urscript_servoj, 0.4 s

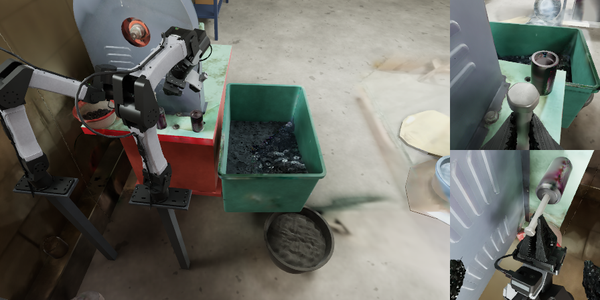R joints -19 91 96 -83 -39 70, 325 -213 712, 37 55 -75, -91 4 -41, 93. L joints -30 103 57 20 41 19, 354 -115 603, 25 -91 -32, -97 -26 -2, 12. Camera -460 -504 1258, 66 7 -75, 11 -99 0
servoj([-0.3292, 1.5808, 1.6820, -1.4520, -0.6877, 1.2222]) # right
rq_move(3) # right
servoj([-0.5233, 1.7943, 1.0018, 0.3507, 0.7168, 0.3258]) # left
rq_move(223) # left

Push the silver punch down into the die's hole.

rq_move(0) # right
servoj([-0.5214, 1.8043, 1.0022, 0.3524, 0.7224, 0.3266]) # left
rq_move(255) # left
